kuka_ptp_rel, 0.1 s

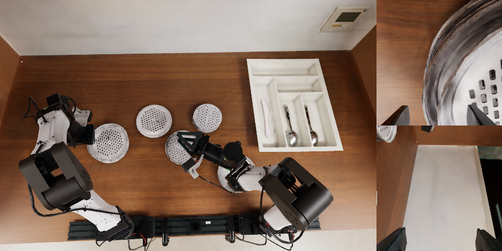R joints 37 98 21 75 -24 -91, 279 48 180, 48 87 -3, 2 2 100, 50. L joints 26 109 77 -58 0 25, 311 403 67, -2 -2 -100, 3 -100 2, 41. Camera 35 45 931, 36 -3 -93, -3 -100 2

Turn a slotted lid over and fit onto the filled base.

R: GRIP(50.1)
L: GRIP(0.0)
